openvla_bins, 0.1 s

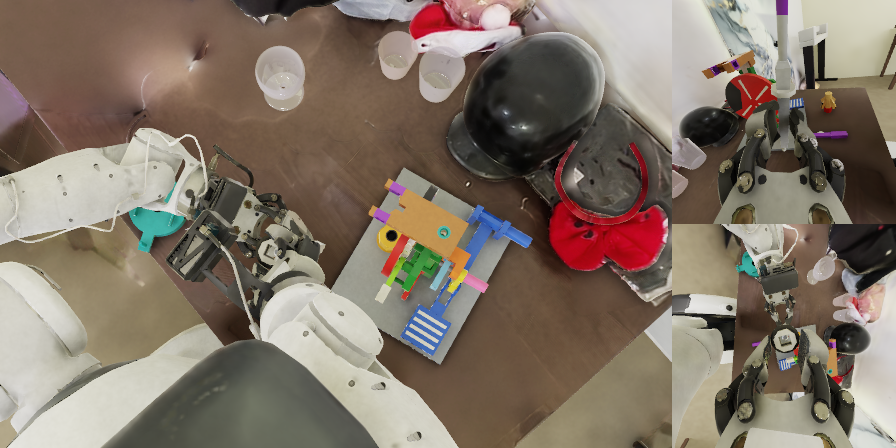R -71 35 914, -24 -34 91, 62 -78 -12, 37. L -48 30 1095, 88 44 -16, -43 90 8, 14. Camera 1264, 0 -17 -98

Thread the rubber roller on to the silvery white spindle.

128 128 129 128 128 128 0 128 128 128 128 128 128 0
